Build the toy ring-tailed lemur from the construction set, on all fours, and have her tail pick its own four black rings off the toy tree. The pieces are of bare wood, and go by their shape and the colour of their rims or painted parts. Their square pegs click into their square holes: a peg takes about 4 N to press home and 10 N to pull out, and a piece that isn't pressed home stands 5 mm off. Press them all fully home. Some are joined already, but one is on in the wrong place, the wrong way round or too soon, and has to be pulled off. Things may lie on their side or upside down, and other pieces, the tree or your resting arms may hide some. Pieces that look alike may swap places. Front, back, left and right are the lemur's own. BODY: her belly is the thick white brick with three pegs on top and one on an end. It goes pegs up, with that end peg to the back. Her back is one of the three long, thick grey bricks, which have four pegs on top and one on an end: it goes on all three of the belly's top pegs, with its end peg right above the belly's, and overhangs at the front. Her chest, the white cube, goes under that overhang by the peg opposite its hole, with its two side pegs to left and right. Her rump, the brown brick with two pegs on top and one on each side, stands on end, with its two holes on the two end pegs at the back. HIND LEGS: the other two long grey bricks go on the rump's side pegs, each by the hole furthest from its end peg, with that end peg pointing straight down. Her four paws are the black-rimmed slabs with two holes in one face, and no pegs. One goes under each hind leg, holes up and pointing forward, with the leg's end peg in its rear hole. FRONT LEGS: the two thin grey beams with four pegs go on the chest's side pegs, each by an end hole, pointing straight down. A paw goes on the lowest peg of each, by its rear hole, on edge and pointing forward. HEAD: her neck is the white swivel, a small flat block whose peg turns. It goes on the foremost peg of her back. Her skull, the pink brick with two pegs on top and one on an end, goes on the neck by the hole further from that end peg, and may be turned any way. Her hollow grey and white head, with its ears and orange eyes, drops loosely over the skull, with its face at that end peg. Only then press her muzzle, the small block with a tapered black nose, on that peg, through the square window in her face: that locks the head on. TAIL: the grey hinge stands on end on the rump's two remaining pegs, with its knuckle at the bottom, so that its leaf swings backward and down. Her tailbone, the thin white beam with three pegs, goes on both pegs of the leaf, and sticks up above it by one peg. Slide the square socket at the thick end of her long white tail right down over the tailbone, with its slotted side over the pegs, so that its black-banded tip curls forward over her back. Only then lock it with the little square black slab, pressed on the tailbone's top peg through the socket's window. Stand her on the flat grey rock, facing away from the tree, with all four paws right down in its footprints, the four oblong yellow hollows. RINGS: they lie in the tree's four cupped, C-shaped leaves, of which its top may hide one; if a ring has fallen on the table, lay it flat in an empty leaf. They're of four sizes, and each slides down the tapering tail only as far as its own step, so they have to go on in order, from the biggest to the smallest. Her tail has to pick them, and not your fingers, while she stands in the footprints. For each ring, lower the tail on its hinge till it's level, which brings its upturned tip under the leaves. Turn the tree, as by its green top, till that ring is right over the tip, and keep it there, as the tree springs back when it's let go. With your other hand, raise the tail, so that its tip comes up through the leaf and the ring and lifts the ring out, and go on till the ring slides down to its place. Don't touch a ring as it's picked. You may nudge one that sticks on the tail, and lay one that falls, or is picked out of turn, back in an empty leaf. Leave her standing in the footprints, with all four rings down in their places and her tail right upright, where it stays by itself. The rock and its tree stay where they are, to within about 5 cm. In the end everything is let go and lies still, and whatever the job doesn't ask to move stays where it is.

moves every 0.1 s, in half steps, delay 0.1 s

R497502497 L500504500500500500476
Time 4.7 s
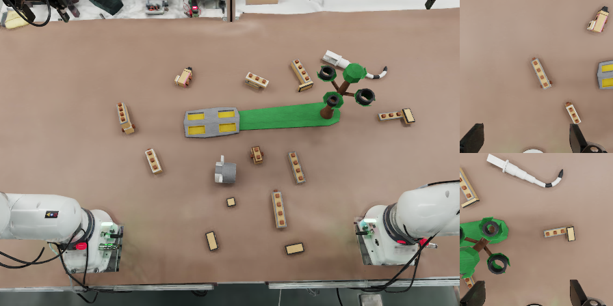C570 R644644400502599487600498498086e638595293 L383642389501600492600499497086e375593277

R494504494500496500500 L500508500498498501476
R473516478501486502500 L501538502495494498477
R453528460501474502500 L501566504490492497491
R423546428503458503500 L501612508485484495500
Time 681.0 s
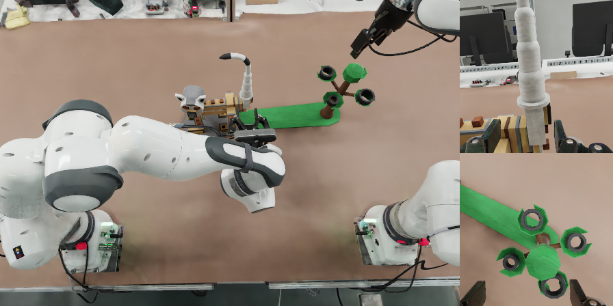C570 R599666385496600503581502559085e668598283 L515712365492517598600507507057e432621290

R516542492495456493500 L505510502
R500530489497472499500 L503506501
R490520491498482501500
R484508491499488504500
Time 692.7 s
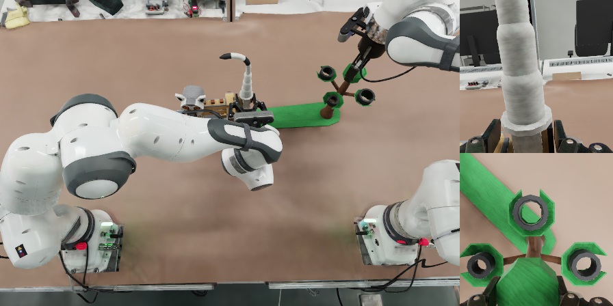C570 R602694386499600500563501577058e668600289 L514717382490516598599507509057e434626296

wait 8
L504502501500502506500
L506502500500502513500
L516508503497506527500
L525512504497508537500
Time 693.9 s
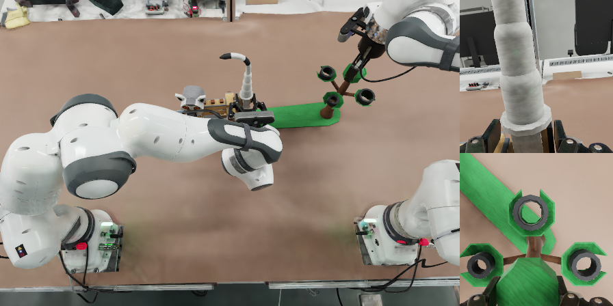C570 R602694386499600500563501577058e668600289 L514717382490517598599511508057e434627296

L534520505494510549500
L541526506493512558500
L544530510493514562500
L545532511491516563500
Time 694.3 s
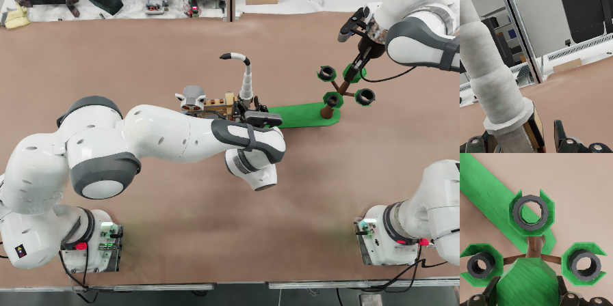C570 R602694386499600500563501577058e668600289 L517719382489518598593536504057e436629297

L543532514491516563500
L543530514491518563500
L543532514493518562500
L542534515493520562500
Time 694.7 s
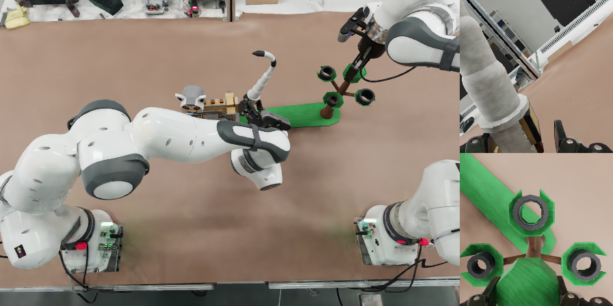C570 R602694386499600500563501577058e668600289 L521723383488521597576565496057e439634297

L538538516493520562500
L533542516493520562500
L529544515493520562500
L524544515495520562500
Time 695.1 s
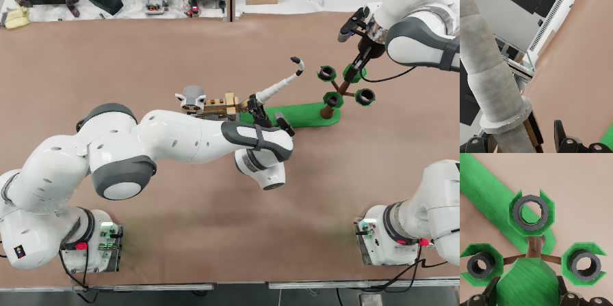C570 R602694386499600500563501577058e668600289 L525728383488523597551585486057e441638298

L518546515495520562500
L514546514495520562500
L509542514495520557500
L505538513496518553500
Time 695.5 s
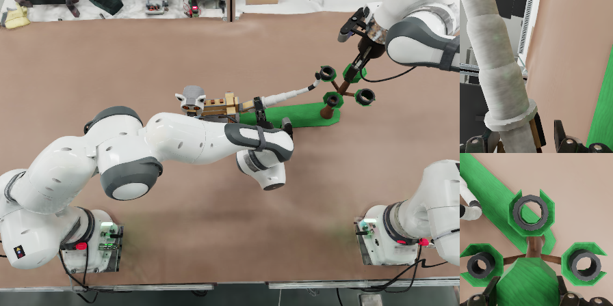C570 R602694386499600500563501577058e668600289 L526735384488525596520596478057e443642298

L504528511498516541500
L504520511499514532500
L504510511502510518500
L507502512503508509500
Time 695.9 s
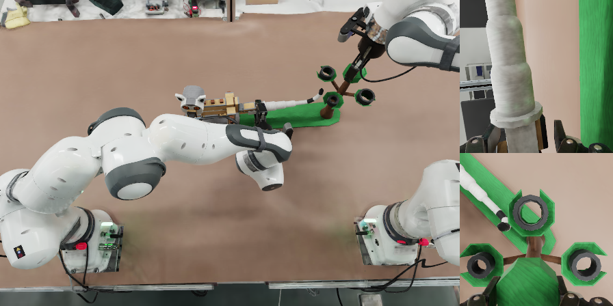C570 R602694386499600500563501577058e668600289 L526740384489526596498597474057e444644299

L507498512504506505500
L507496512503506503500
L508498510503506503500
L508498510503506503500
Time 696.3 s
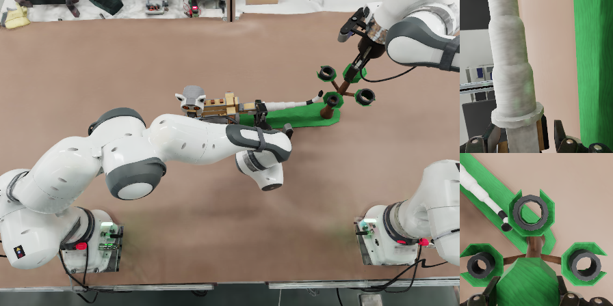C570 R602694386499600500563501577058e668600289 L526740384488526596496596474057e444645299

L508498510503506501500
L508498510504506501500
L508498510504506501500
L508498510504506501500
L508498510504506501500
L508498510504506501500
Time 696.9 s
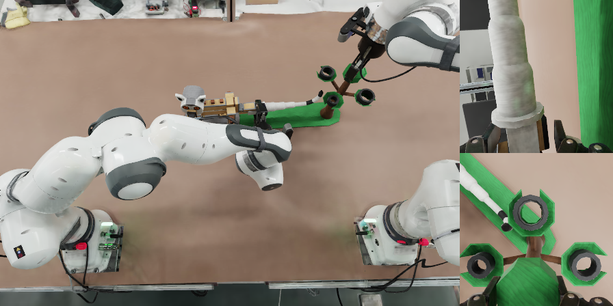C570 R602694386499600500563501577058e668600289 L526740384488525596495596474057e444645299

L509500507503506501500
L507500502
L506500498
L506498498
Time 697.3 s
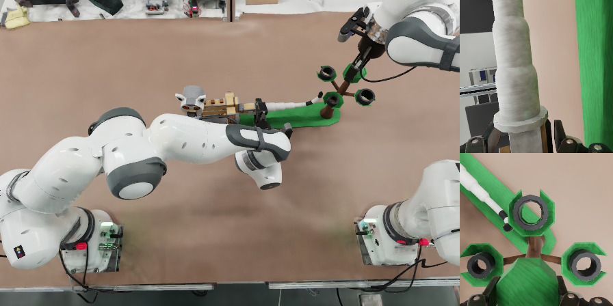C570 R602694386499600500563501577058e668600289 L526740386490524597494597475057e444645299

L506498498
L504498499
L504498499
L504498499
L504498499
L504498499
L504498499
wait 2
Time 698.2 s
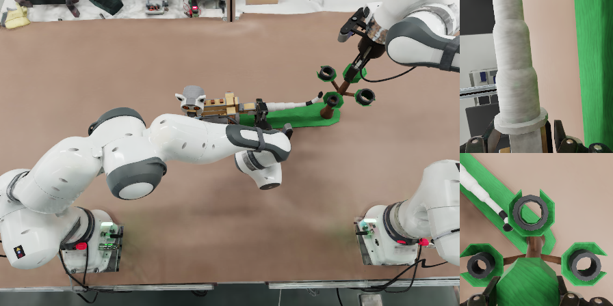C570 R602694386498600500563501577058e668600289 L527740385491524597494597475057e444645299

hold
R500504500500510500490
R500506500500518500490
R500506500500542500490
R500506500500560500490
R502506499500578500490
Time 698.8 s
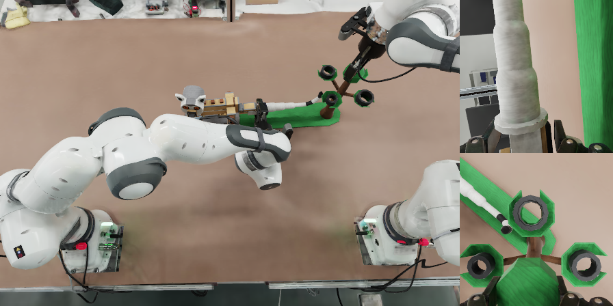C570 R602694386498600501572501570058e668599288 L527740385491524597494597475057e444645299

R502506499497590499490
R502506499497598499490
R502506499497602499490
R502506499496602499490
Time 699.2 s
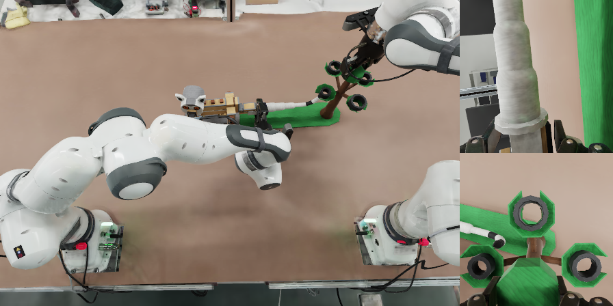C570 R602694386498600503595501531058e664598285 L527740385491524597494597475057e444645299

R502506499496602499490
R502506499496602499490
R502506499496604499490
R502506499496604499490
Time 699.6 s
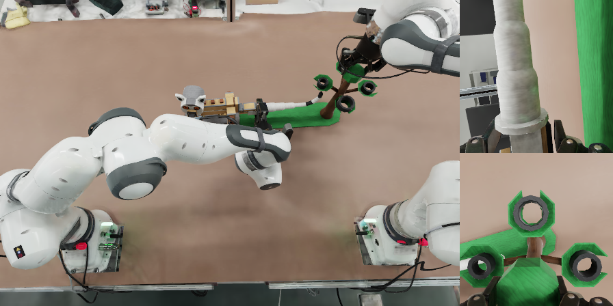C570 R602694386499600503598501479058e659596283 L527740385491524597494597475057e444645299

R502506499496604501490
R502506499498602501490
R502506499497602499490
R502506499497602499490
